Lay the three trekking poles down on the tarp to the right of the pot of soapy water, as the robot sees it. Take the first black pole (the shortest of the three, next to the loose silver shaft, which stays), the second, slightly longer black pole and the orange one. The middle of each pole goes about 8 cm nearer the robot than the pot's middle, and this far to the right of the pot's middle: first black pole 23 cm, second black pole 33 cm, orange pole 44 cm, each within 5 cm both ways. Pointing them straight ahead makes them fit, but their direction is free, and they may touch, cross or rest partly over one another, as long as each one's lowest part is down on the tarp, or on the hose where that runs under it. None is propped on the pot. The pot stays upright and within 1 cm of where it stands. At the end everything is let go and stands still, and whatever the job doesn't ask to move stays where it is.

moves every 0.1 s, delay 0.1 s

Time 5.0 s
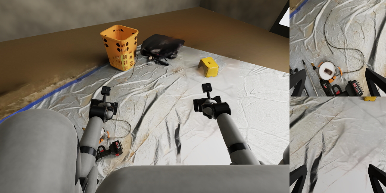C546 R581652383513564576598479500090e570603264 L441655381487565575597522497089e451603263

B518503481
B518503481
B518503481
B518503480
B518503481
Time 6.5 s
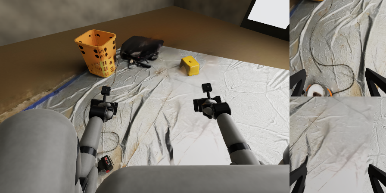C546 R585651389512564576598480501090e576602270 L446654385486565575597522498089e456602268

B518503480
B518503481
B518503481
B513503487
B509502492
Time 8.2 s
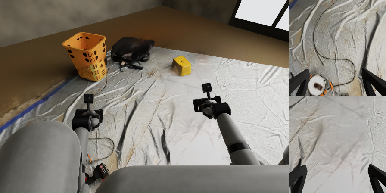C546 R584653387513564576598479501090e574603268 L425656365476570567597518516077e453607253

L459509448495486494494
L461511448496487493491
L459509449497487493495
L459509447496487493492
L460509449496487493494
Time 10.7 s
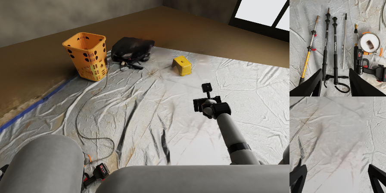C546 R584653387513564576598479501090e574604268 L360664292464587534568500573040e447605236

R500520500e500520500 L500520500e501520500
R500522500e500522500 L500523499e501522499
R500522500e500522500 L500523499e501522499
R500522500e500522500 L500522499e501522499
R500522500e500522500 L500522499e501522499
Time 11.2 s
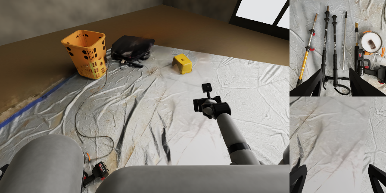C546 R583655388512564576598479501090e574605269 L360666293464587534568500573040e447607237

R500522500e500522500 L500522499e501522499
R500522500e500522500 L500522499e501522499
R500522500e500522500 L500522499e501522499
R500522500e500522500 L500522499e501522499
R500522500e500522500 L500522499e501522500
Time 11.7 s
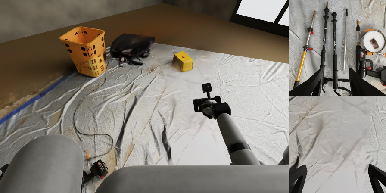C546 R584655388512564576598479502090e575605270 L361666292464587534568500574040e449607237

R500522500e500522500 L500522499e501522500
R500522500e500522500 L500522500e500522500
R500522500e500522500 L500523500e500522499
R500522500e500522500 L500523499e500522500
R500522500e500522500 L500522500e501522500
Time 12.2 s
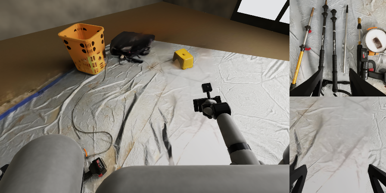C546 R582655383514564576598479500090e570605265 L356666291465587535569499572040e443607235

R500522500e500522500 L500522500e501522500
R500522500e500522500 L500522499e500522500
R500522500e500522500 L500522499e500523499
R500522500e500522500 L499523499e500523500
R500522500e500522500 L500523499e501522500
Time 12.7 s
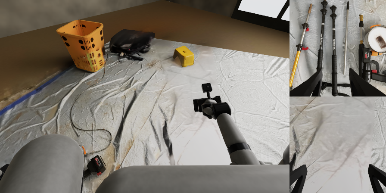C546 R583655386512564576598479501090e574606267 L360666291464587534568499573040e447607235

R500522500e500522500 L500522500e501522500
R500522500e500522500 L500522500e500522500
R500522500e500522500 L499523499e500522499
R500522500e500522500 L500523499e501522500
R500522500e500522500 L500522500e501522500
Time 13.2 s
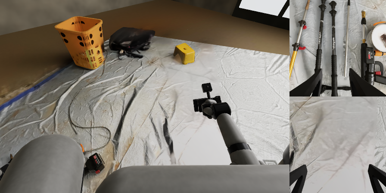C545 R582657390513564576598479500090e571608271 L358669296464587534569499573040e444609240

R500522500e500522500 L500522499e501522500
R500522500e500522500 L499522499e500522499
R500522500e500522500 L499522499e500522499
R500522500e500522500 L500522500e501522500
R500522500e500522500 L500522500e501522500
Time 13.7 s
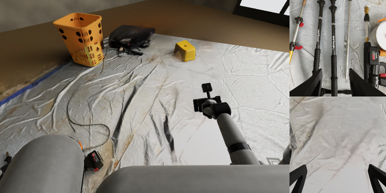C547 R585657385512564576598479502090e577608267 L362668288464587534567500574040e450609233

R500522500e500522500 L500522499e501522500
R500522500e500522500 L500523499e500522499
R500522500e500522500 L499522499e500522499
R500522500e500522500 L500522500e500523500
R500522500e500522500 L500522500e501522500
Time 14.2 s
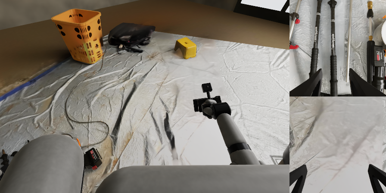C546 R584657383512564576598479501090e575607264 L361668287464587534568499573040e448609232

R500522500e500522500 L500522499e501522500
R500522500e500522500 L500522500e500522500
R500522500e500522500 L499523499e500522500
R500522500e500522500 L500523499e500522500
R500522500e500522500 L500522500e501522500
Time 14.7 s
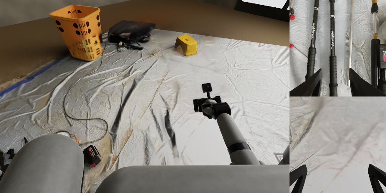C546 R584655388512564576598479501090e575605270 L361666293464587534568499573040e448607238

R500522500e500522500 L500522500e501522500
R500522500e500522500 L500522500e500522500
R500522500e500522500 L500522499e500522500
R500522500e500522500 L500523499e501523500
R500522500e500522500 L500523499e500523500
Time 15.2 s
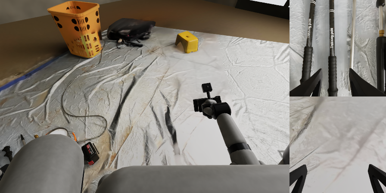C545 R582654388513564576598479501090e572604270 L358665295464587534569499573040e445606239

R500522500e500522500 L499523499e500522500
R500517500e500516500 L500517499e500516500
R500510500e500510500 L500510500e501510500
R500506500e500506500 L500506499e501506499
R500505500e501506500 L499505499e500506499
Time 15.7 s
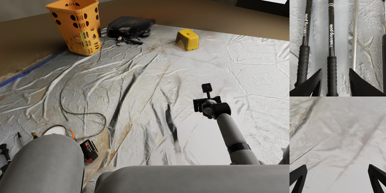C546 R585653386512564576598479501090e575603268 L361663291464587534568500573040e449604236

R501505499e501506500 L500505500e500507499
R501505500e501506500 L500506499e501507499
R500504500e500505500 L500505500e501505500
R500503500e500505500 L500504500e501505500
R500503500e501505500 L500504500e500506499
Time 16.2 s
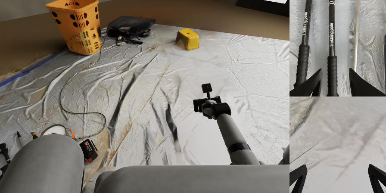C546 R585653386512564576598479501090e575603268 L361663291464587534568500573040e449604236

R500504501e501506500 L500505500e500507499
R500505500e500506500 L500506500e500507499
R500504500e500505500 L501505500e501506500
R500504500e501505500 L501505501e501506499
R500502501e501505500 L500504501e500505499
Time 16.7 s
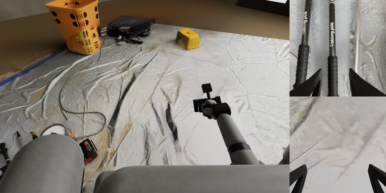C546 R579654389512564576598479502090e570604271 L356665293464587533568500574040e443605238

R500503500e500504500 L500504500e500504499
Re500502500 L501502500e501502500
Re500501500 Le501502500
Re500501500 Le501501500
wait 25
L497511498500500500505
L495520496500499501505
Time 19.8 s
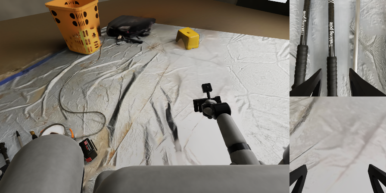C546 R579654389512564576598480502090e570604271 L355665293463587534568500574040e443605239

L495531494
L496534497
L498532500
L498526500
L498517503
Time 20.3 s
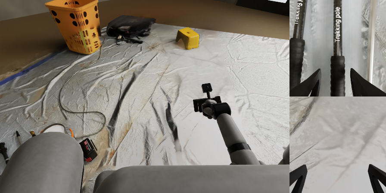C546 R579654389512564576598480502090e570604271 L354679290463587533566500575043e443605241

L497511503
L498506502500499500460
L498502502500499500460
L499500502500500500471
L499501501500500500477
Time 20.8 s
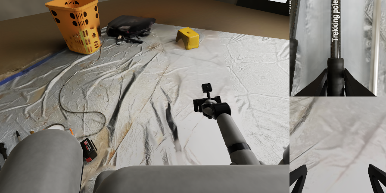C546 R579654389512564576598480502090e570604271 L354683291463587533566500575024e442605244

L499501501500500500477
L499500501500500500477
L499491501
L499483501
L499467502
L498455502
L500453509
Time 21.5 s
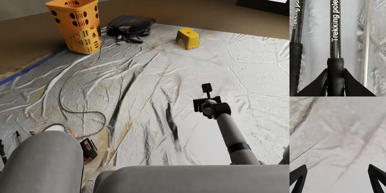C546 R579654389512564576598480502090e570604271 L354674293464587532567500575024e442605242

L502456516
L500474512
L496488507
L497497500
L498499499
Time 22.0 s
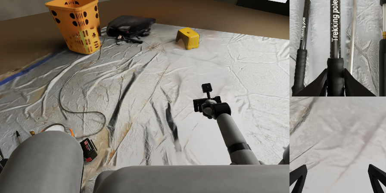C546 R579654389512564576598480502090e570604271 L355661297464588533567499574024e442605242

L498499499
L498499499
hold
hold
hold
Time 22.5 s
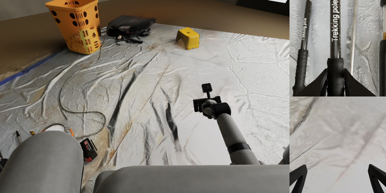C546 R579654389512564576598480502090e570604271 L355660297464587533566500575024e442605242

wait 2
L511500511500502500490
L523500521501503500490
L540502536501505499490
L552506544500506498490
L555502549501507499490
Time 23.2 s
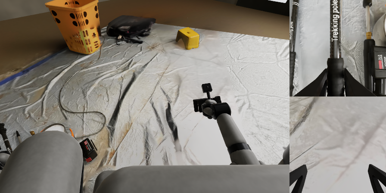C546 R579654389512564576598480502090e570604271 L364659306464587535570501571024e446607243

L554500548501507499490
L554501546500507499490
L555502546500507499490
L555501546501507499490
L555501546501506499490
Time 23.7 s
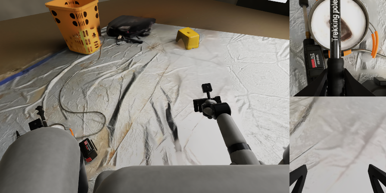C546 R579654389512564576598480502090e570604271 L391659330469587539579501561024e457610251

L556501545500506499490
L557501545500507499490
L558502544501507499490
L558504543501507499490e532496528
L555518535500507499490e534496524
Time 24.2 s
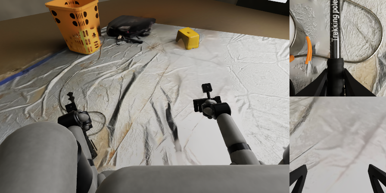C546 R579654389512564576598480502090e570604271 L417659351472586543586502552024e466610261

L556531532501507497490
L540547514500504497490
L521555499
L508543495
L505530496e510497508
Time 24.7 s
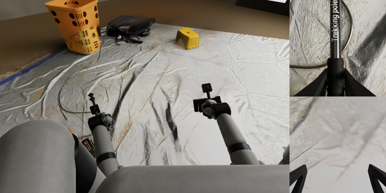C546 R579654389512564576598480502090e570604271 L435677360477586545589500546024e476608267

L504512504500501499521e510497509
L509502508501501498521
L508500506501502498518
L508504501
L507505501
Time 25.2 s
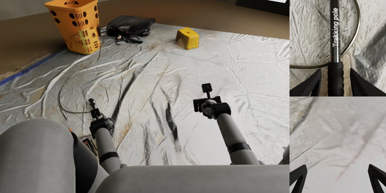C546 R579654389512564576598480502090e570604271 L434681360475586545588501547043e477608269

L507504501
L505504500
L503503499
L502503500
L502502500
